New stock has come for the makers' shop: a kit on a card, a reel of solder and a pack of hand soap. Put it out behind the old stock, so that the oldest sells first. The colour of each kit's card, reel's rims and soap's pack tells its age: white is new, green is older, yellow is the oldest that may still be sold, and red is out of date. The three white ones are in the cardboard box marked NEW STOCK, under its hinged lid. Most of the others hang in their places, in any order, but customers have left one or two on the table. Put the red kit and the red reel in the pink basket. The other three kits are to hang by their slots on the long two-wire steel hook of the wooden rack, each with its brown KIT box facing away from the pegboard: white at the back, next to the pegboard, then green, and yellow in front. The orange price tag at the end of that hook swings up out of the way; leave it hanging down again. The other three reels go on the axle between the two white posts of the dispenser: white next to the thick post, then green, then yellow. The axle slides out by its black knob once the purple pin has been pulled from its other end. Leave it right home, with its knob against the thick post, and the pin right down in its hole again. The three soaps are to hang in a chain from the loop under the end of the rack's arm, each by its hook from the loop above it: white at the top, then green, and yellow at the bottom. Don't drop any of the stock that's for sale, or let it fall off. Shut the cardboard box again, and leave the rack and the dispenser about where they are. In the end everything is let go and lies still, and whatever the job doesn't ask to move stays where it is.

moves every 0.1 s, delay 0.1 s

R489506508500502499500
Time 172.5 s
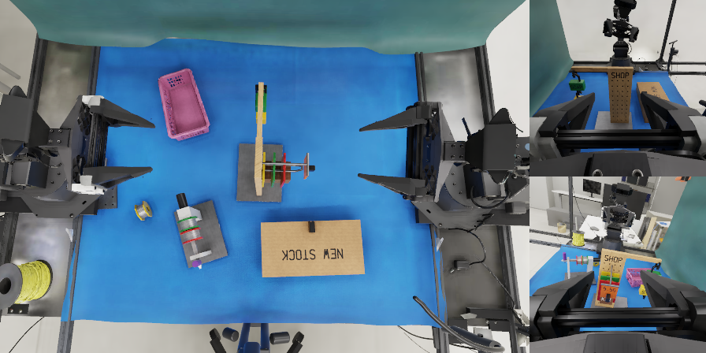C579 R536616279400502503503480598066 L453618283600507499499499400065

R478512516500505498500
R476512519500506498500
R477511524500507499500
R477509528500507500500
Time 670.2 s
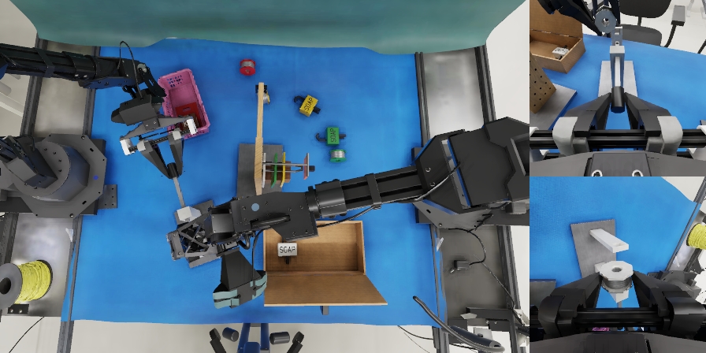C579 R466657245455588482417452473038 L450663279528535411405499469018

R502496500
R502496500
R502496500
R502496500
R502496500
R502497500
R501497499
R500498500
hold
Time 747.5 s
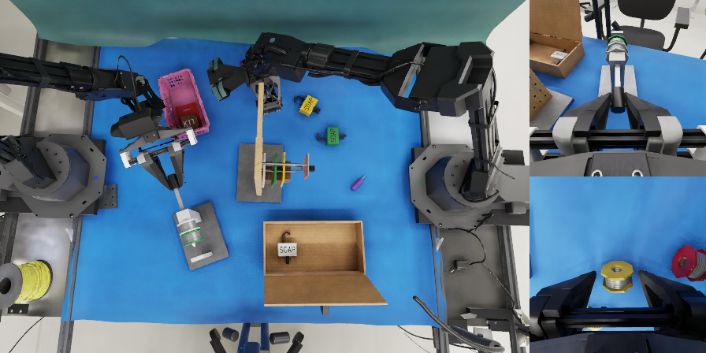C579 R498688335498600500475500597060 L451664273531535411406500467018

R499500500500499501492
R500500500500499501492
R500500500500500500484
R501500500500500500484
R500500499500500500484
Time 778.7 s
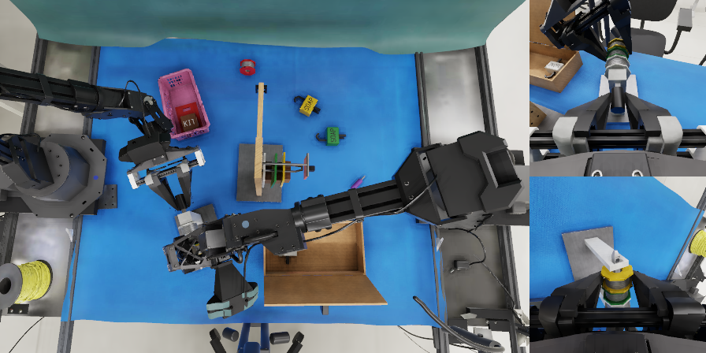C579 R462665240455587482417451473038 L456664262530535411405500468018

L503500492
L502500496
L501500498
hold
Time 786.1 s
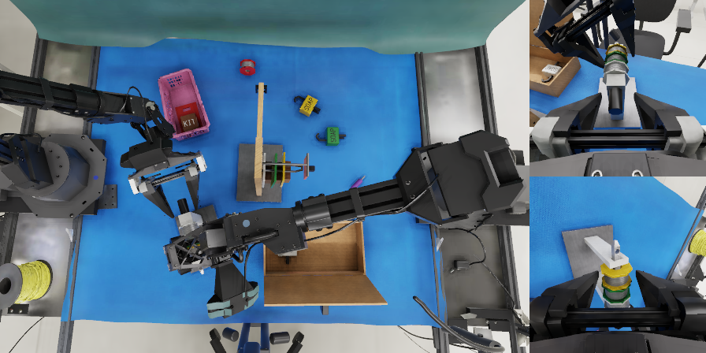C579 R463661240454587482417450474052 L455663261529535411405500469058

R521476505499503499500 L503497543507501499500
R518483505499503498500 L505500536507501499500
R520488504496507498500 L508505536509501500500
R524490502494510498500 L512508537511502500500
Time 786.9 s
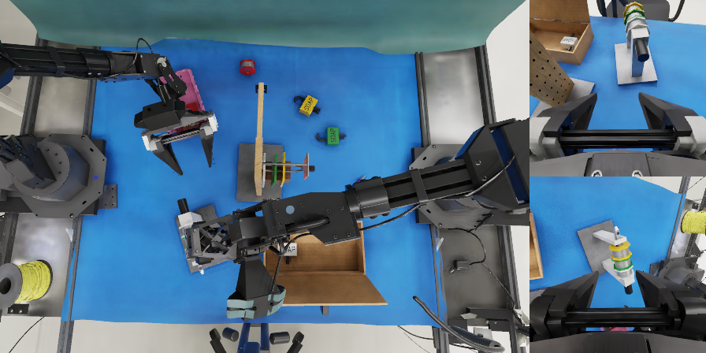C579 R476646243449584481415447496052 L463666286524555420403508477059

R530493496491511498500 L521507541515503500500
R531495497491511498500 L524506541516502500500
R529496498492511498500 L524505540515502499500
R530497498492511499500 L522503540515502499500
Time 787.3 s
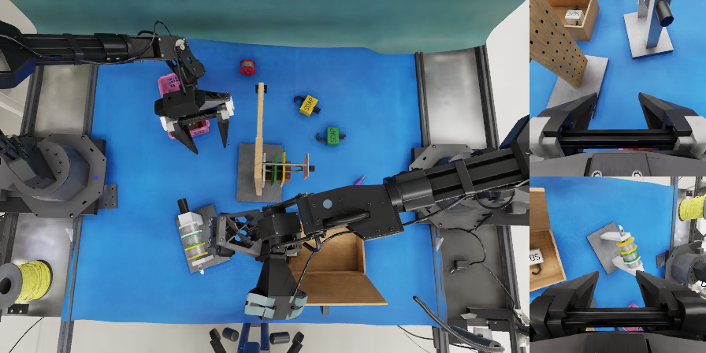C579 R485640243446581480416448515052 L470668298520568429402511483060

R531498498491511499500 L520503542516502500500
R529498499491511499500 L518502541515501500500
R530500499491511499500 L515502544516501500500
R530501500491511499500 L512504546516501501500
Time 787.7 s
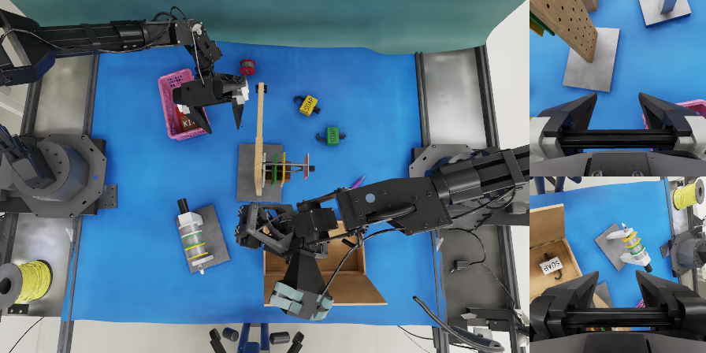C579 R495635244441578478421449533052 L476670310516579441401513490060

R529502500492509499500 L510503546515501501500
R530504501491510499500 L508504547516500502500
R531504502490511499500 L507504550517500502500
R528506502491509499500 L506503545515500502500
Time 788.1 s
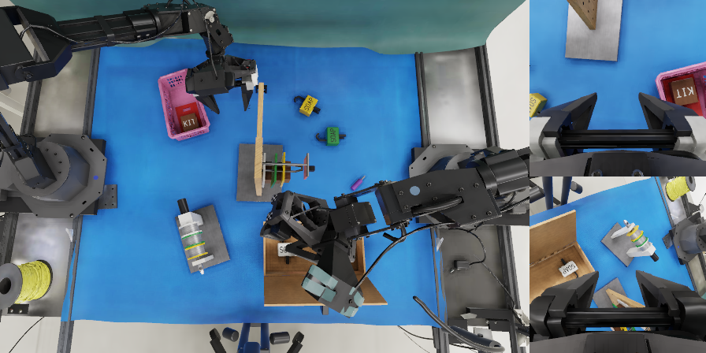C579 R505631245436573477427452550052 L480673323512589455401511495060

R528507502490509499500 L506503546516501502500
R530507503489510499500 L508503548517501503500
R526508501491509499500 L507501543515500502500
R527509502490509499500 L509500542516501503500
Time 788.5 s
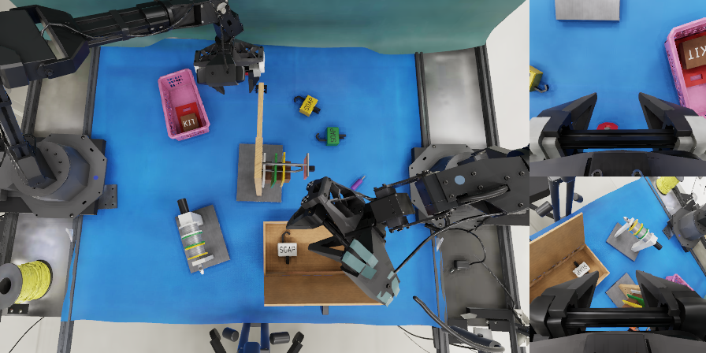C579 R514628247431568476436458564052 L482676336506595471400507500060

R529511503489509499500 L511499545518501503500
R524513503491508498500 L510498537515501503500
R524513504490508499500 L512497537516501503500
R527514504488509499500 L515495540518501503500
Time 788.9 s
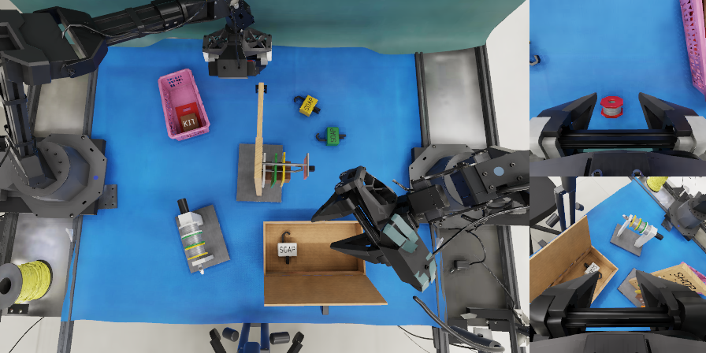C579 R523626248426562474445466576052 L485677348501599487400501502060

R522514504491507499500 L513494533515501502500
R522515503490507499500 L507493521509500500500
R524517505487508499500 L503492511505500498500
R518516504491506499500 L502492508503499498500
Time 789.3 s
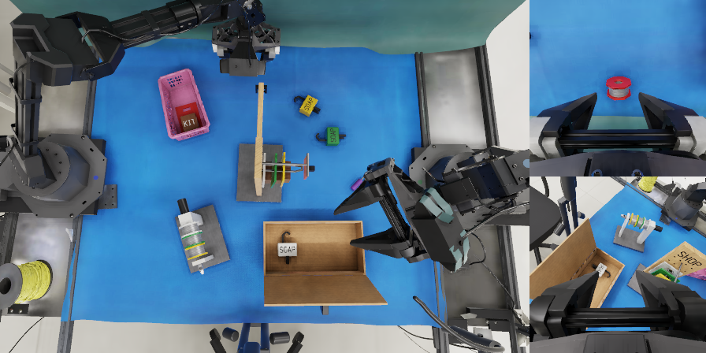C579 R532625251421554473455477586052 L488678354497600498400497503060

R516517504491505499500 L502492507502499498500
R516519503491505498500 L502492507
R515518504491506498500 L502491507502499498500
R509518502494504497500 L502491507502499498500
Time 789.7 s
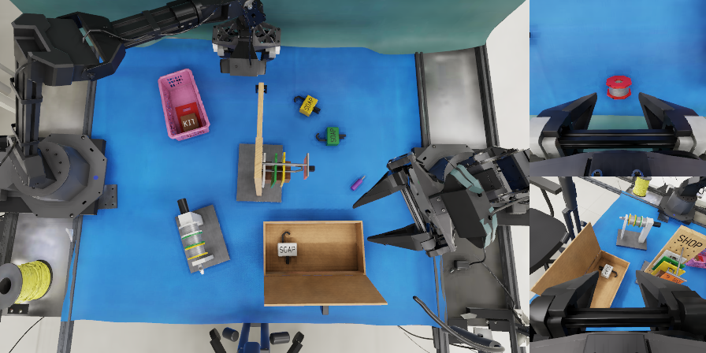C579 R539625253417547472462488592052 L488678355497600498400497503060

R508520501496502497500 L502491507502499497500
R507519500496502497500 L501491506502499497500
R506520501495503497500 L501491507503499497500
R505520501496502497500 L501492506502500498500
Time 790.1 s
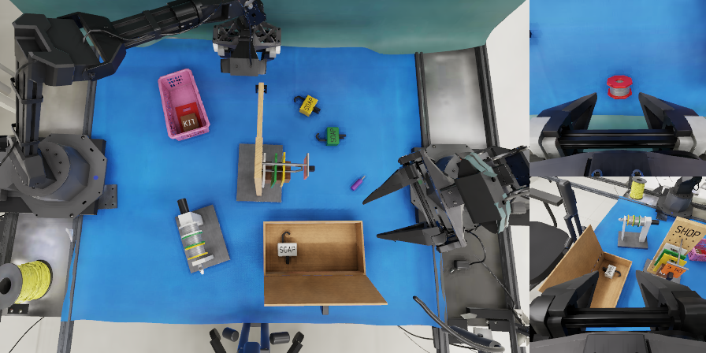C579 R542626254414543471465494594052 L489678355498600498400498503060

R505520500497502496500 L500492506
R505519501496502496500 L500491506
R504519500498501496500 L501492506502499498500
R501518499500501496500 L501492506502499498500
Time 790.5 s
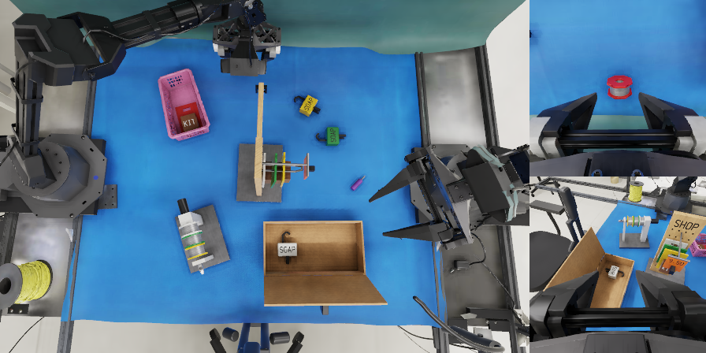C579 R545626255413539470467499595052 L489678355497600498400498503060

R499518499501500495500 L500492507502499498500
R498518498502500495500 L501491506502499498500
R497518498502500495500 L501491507502499498500
R497518498502500495500 L501491506502499498500
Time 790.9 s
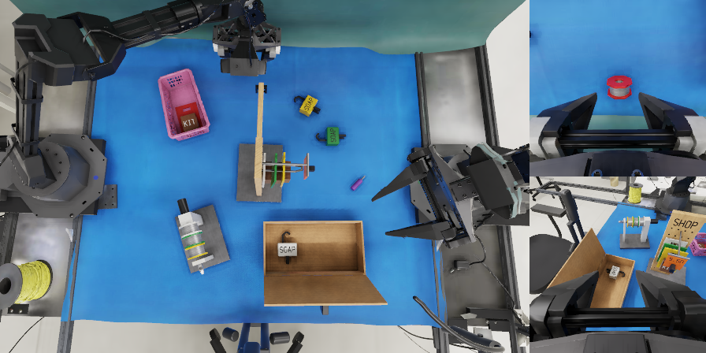C579 R545626255412539471469500595052 L488678355497600498400497503060

R497518497502499495500 L501491507503499497500
R497518497502499495500 L501491507503499497500
R497518497502499495500 L501491507502499498500
R497519498503499494500 L500491506
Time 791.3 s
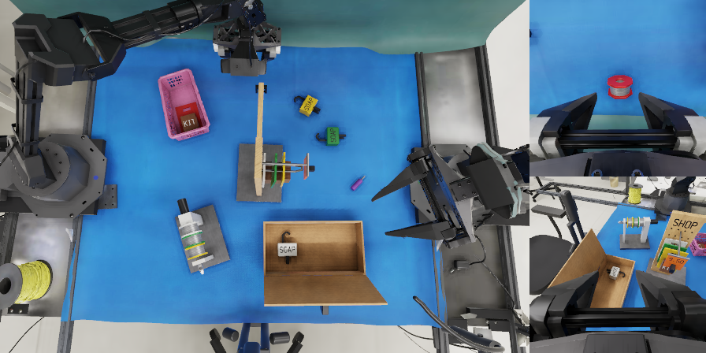C579 R545626255412538470468501595052 L489678355498600498400498503060

R497519498503500494500 L500491506
R497518498502500494500 L501491507503499497500
R497519498503500494500 L501491507503499497500
R497518498502499495500 L500492506502499498500
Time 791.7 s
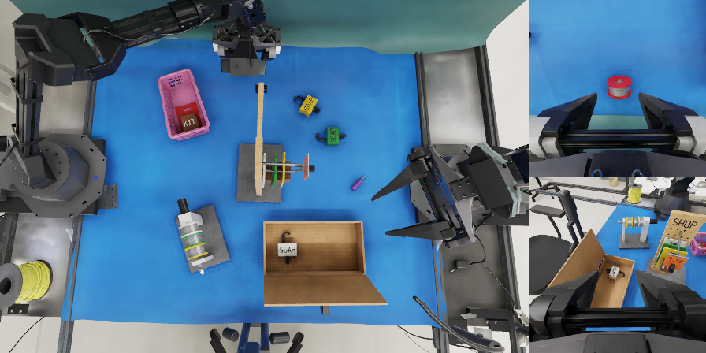C579 R545626255412539471469500595052 L489678355498600498400498503060

R497518497502499495500 L500491506
R497518498502499494500 L500491505
R497519499503500494500 L500491506502499498500
R497519499502500494500 L501491506502499498500
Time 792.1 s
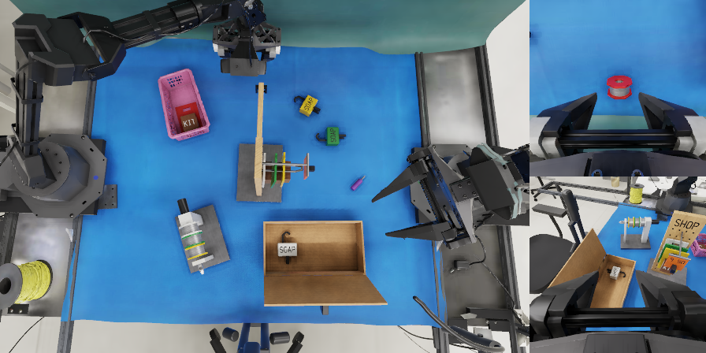C579 R545626255413539470468500595052 L488678355497600498400497503060

R497518498502500494500 L501491506502499498500
R497518499502500495500 L501491507502499498500
R497518498502500495500 L501491507502499498500
R497518499502500495500 L501491507503499497500
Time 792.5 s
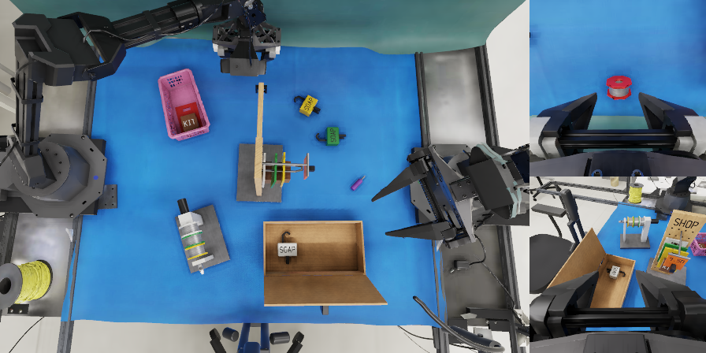C579 R545626255413538470468500595052 L488678355497600498400497503060

R497518498502500495500 L501491507503499497500
R497518498502500494500 L501491507502499498500
R497519498503499494500 L500491506
R497518497503499494500 L500491506502499498500
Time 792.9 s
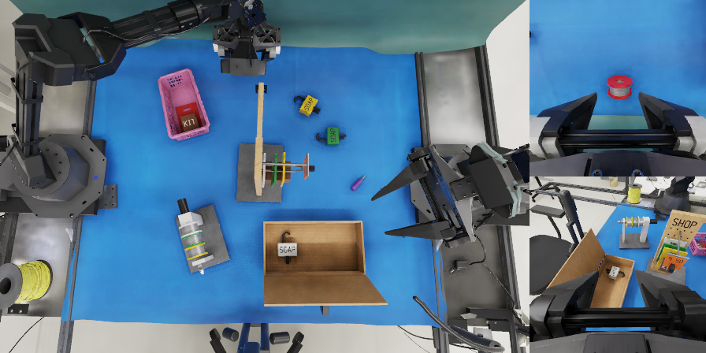C579 R545626255413538471468500595052 L488678355497600498400497503060

R497517498502500495500 L501491507503499497500
R497518498502500495500 L502485511503499497500
R497518497502499495500 L501480514502499498500
R497518497502499494500 L502481513502499498500
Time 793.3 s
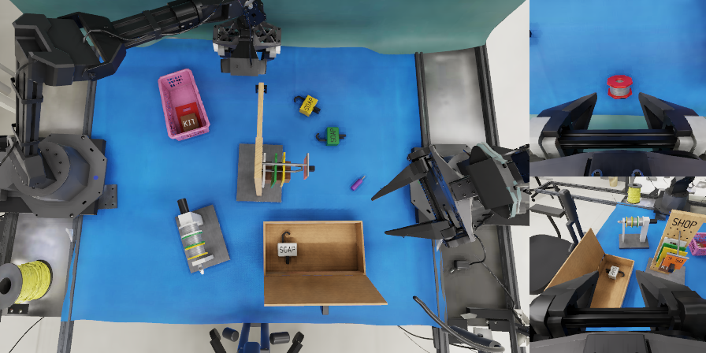C579 R545626255412538471469500595052 L489677355497600498400498503060

R497517497502499494500 L500487512502499498500
R497518498502500494500 L499493509502499498500
R496518499503500495500 L499496507502499498500
R496517498503500495500 L499498505502499497500
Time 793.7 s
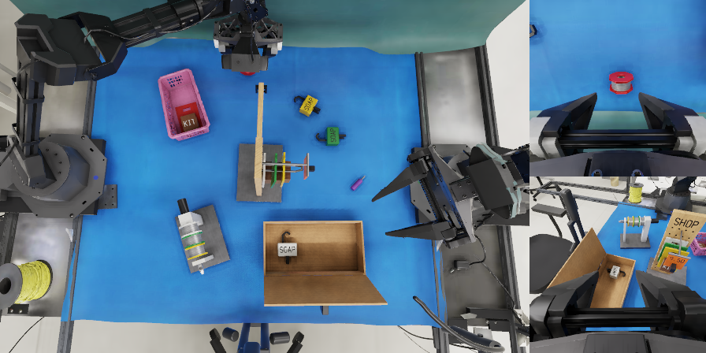C579 R545626255413539471468500595052 L489676355498600498400498503060

R496517498502500495500 L498500503502499498500
R497518497502499495500 L498498503502499498500
R497517497502499495500 L499494504502499498500
R497517498502500494500 L499492505502499498500
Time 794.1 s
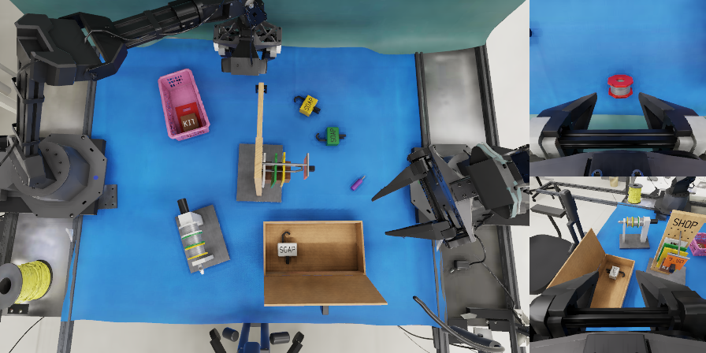C579 R545626255413538470468500595052 L489679355497600498400497503060

R497518498502500494500 L500490505502499498500
R497518498503500494500 L500490505502499498500
R497518497503499495500 L500490505502499498500
R497517497502499495500 L500490505503499497500
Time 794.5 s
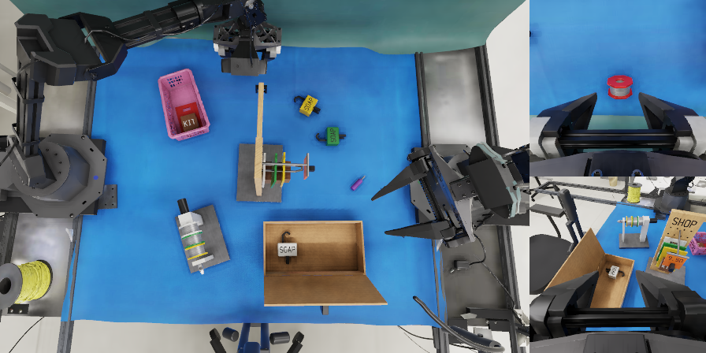C579 R545626255412539471469500595052 L489679355497600498400497503060

R497517497502499495500 L500490506503499497500
R497518498502499495500 L500489506503499497500
R496517498502500495500 L500487506502500498500
R496518499502500494500 L500487506502500498500
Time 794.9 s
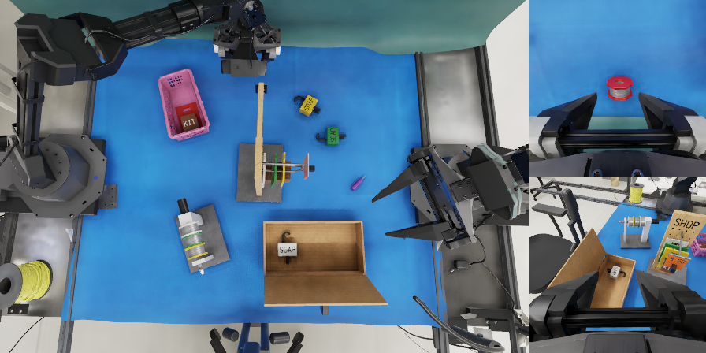C579 R545626255413538470468500595052 L488680355497600498400497503060

R497517498502500494500 L501487506503499497500
R497517499502500495500 L502487507503499497500
R496518499503500495500 L502487506503500497500
R496517498502500495500 L501487506503500497500
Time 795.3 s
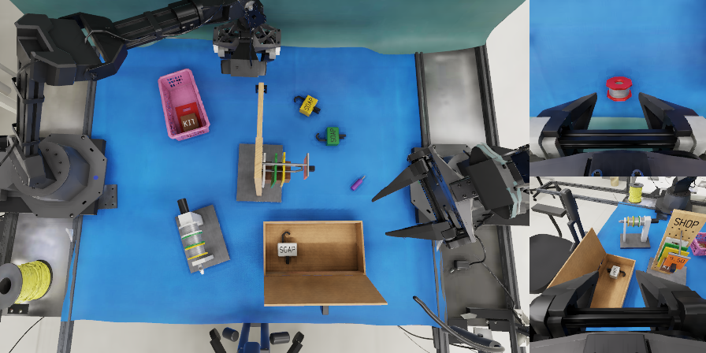C579 R545626255413539470468500595052 L488680355497600498400497503060

R496517498502500495500 L502486506503500497500
R497518498502500494500 L501486507503499497500
R497518498502500494500 L500487506502499498500
R497517498502499495500 L501487507503500497500
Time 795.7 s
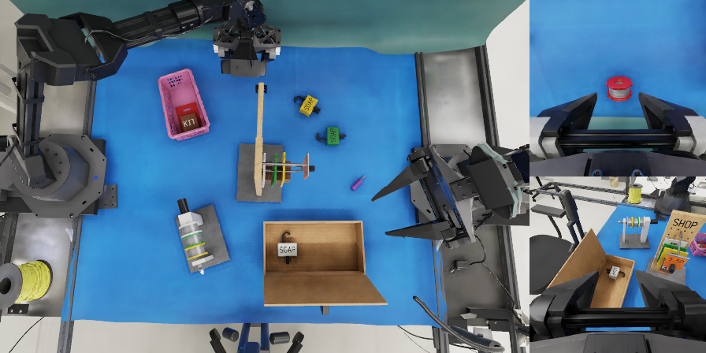C579 R545626255412538471468500595052 L488680355497600498400497503060

R497518498503499495500 L502486506503500497500
R497518498502500494500 L502487507503499497500
R496517499502500494500 L502487506503499497500
R497518498502500495500 L501487506502499497500
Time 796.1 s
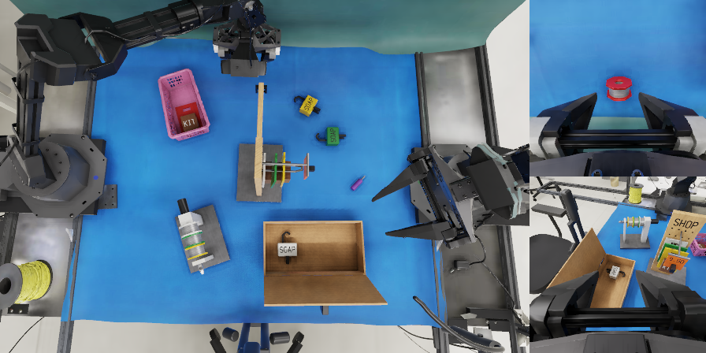C579 R545626255413539470468500595053 L488680355497600498400497503060

R496518498502500495500 L501487506502500497500
R496517498502500495500 L502487506503500497500
R497518498503500494500 L501487507503499497500
R497519498503500494500 L502487506503500497500
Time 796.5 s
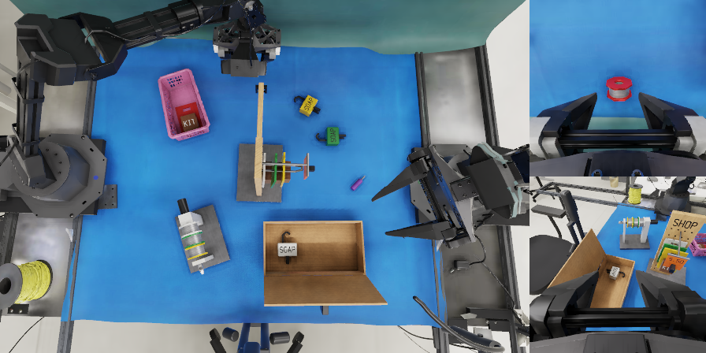C579 R545626255412538471469500595053 L488680355497600498400497503060

R497518497502499494500 L501487507503500497500
R497518497502499495500 L502487506503500497500
R497517498502499495500 L501487507503499497500
R496518499502500495500 L501487505502499498500
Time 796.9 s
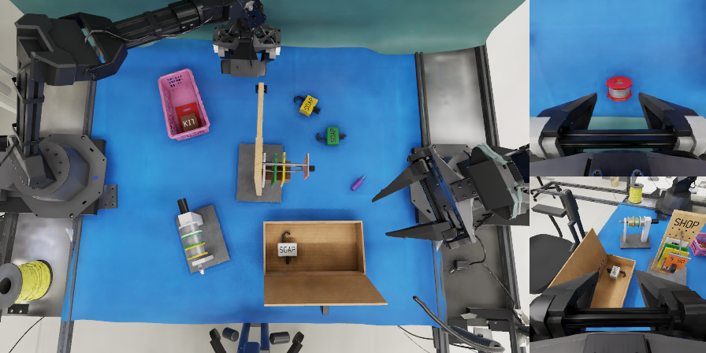C579 R546626254413538470468500595053 L488680355497600498400497503060

R496517499502500495500 L500489510504499497500
R496518499502500494500 L500493513505499496500
R497518499502500494500 L500498512504499496500
R497519500503501494500 L499502509503499497500
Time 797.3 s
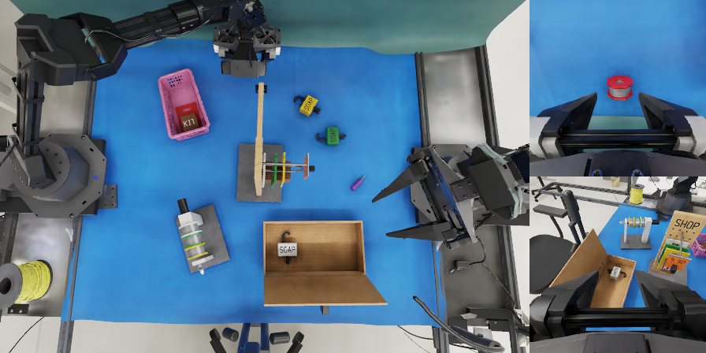C579 R545626254413538470467501595053 L489681356498600500400498503060

R496518500503501495500 L498500508502499498500
R496517499503500495500 L498501508
R497517497503499495500 L496503508
R497518497502499494500 L497504508
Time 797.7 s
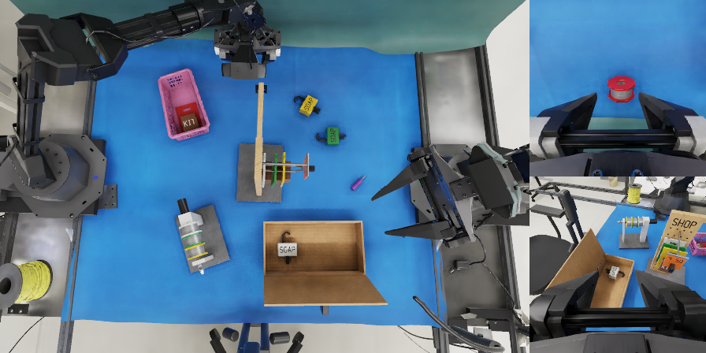C579 R545626255412538471469500595053 L489683356499600500400499503060

R497517497502499494500 L497503508
R497517498502499495500 L497500508
R497518498502500495500 L497497508
R496517499502500495500 L496498506
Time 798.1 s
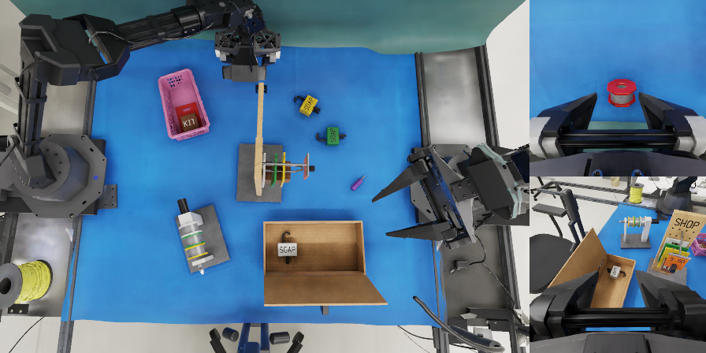C579 R545626255413538470468500595053 L489685356499600500400499503060

R496517498503500495500 L496500504501500500500
R497517498502500495500 L497498504
R497517498502500494500 L498497505
R497517497502499494500 L498495506
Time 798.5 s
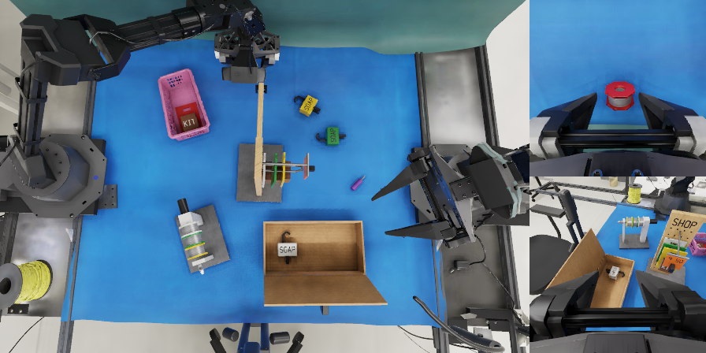C579 R545626255412538471469500595053 L488686355498600500400498503060

R497517497502499495500 L498495506
R497517498502499495500 L499494506
R496517498502500495500 L499494506
R496517499502500495500 L499494506
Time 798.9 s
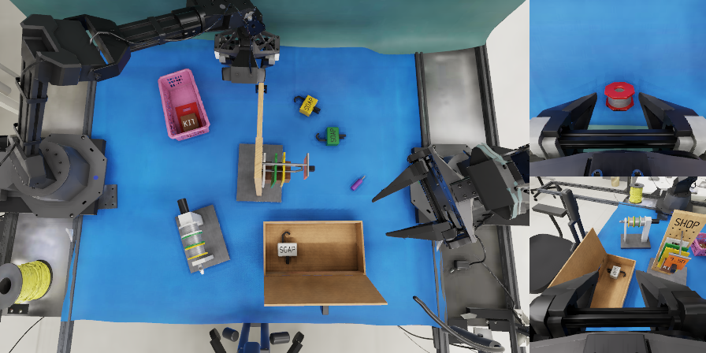C579 R545626255413539470468500595053 L488686355498600500400498503060

R497518498503500495500 L499494506
R497518499503500494500 L499494506
R497518498503500494500 L499494506
R497518497502499495500 L500494505
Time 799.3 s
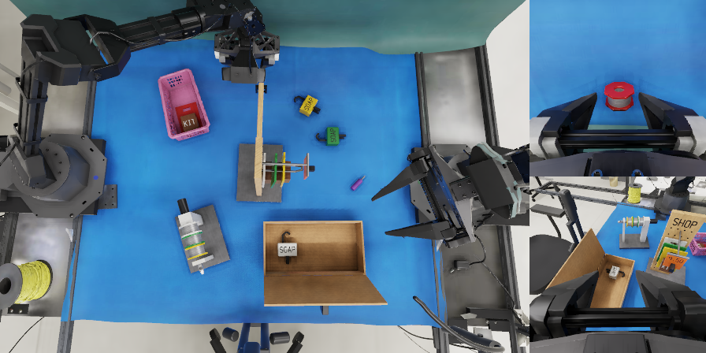C579 R545626255413539471469500595053 L488686355498600500400498503060

R497517497502499495500 L500494505
R497517497502499495500 L499494505
R496518498502500494500 L499495505
R496517498502500495500 L499494505
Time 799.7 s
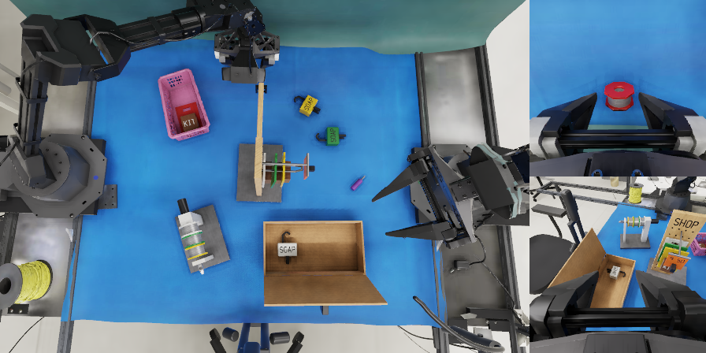C579 R545626255413539470468501595053 L488686355498600500400498503060

R497518498503500495500 L499494505
R497517498502500495500 L499494505
R497518498503499495500 L499494505
R497518498503499495500 L499494505
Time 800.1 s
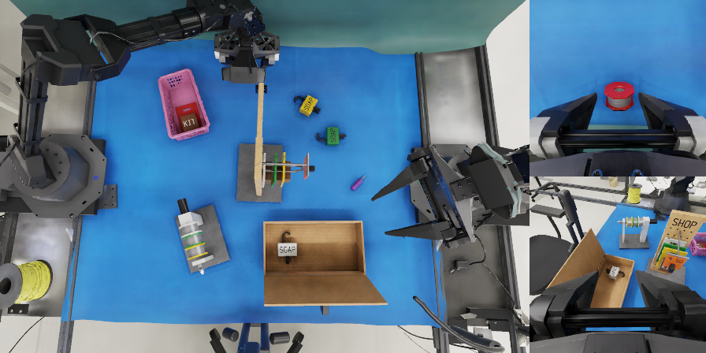C579 R545626255412538471468500595053 L488686355498600500400498503060

R497518498502499494500 L499494505
R497517498502500494500 L499494505
R496517499502500494500 L500494504
R496518499502500495500 L501494503
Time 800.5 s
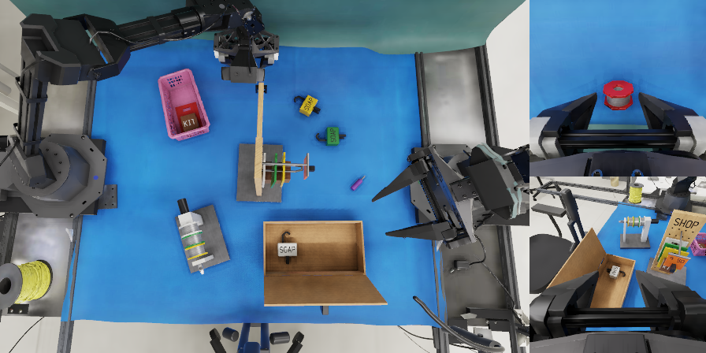C579 R545626255413539470468500595053 L488686356498600500400498503060

R496517498502500495500 L501494502
R496517499502500495500 L501495501
R497518499502500494500 L500495502
R497517498502500495500 L500496502
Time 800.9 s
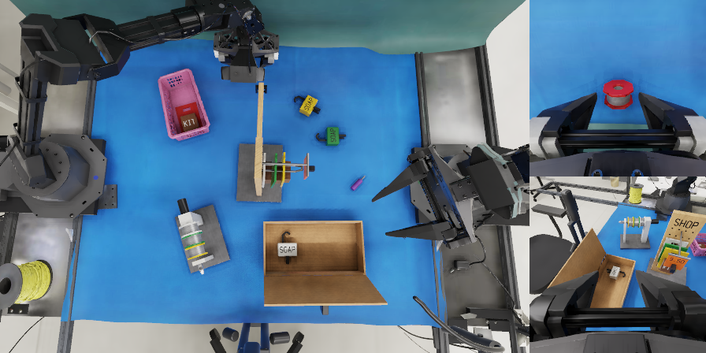C579 R545626255413538470468501595053 L488686356498600500400498503060

R496517499503500495500 L501496501
R496518498503500495500 L500499501
R497518498502500495500 L499503499
R497518497502499494500 L499504499
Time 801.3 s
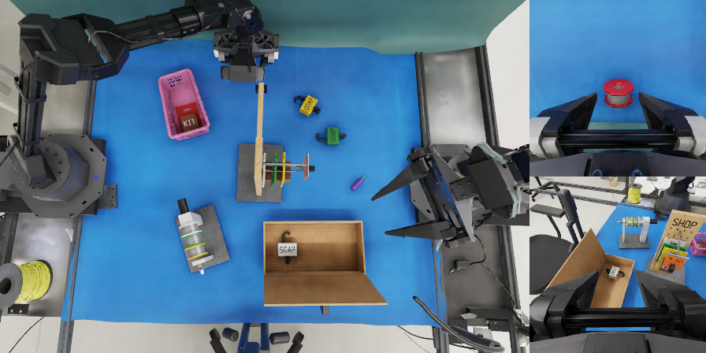C579 R545626255412538471469500595053 L488686356498600501400498503060

R497518497502499494500
R497518498502499494500
R497518499503500495500 L501495501
R496518499502500495500 L502491503
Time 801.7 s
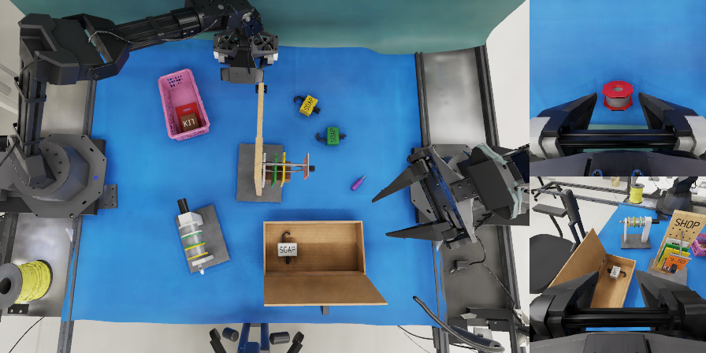C579 R545626255413538470468500595053 L488687356499600501400499503060

R496517499502500495500 L501492503
R497517498502500494500 L503493504
R497518499502500494500 L502494503
R497518499503500494500 L503495503
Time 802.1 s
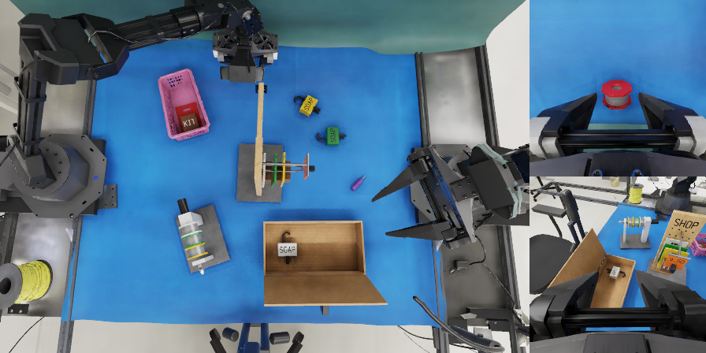C579 R545626255413539470468501595053 L487686356498600500400498503060

R496517498502500495500 L503495503
R496517498502500495500 L502495502
R496517498502500495500 L503495503
R497517498502500495500 L503496502
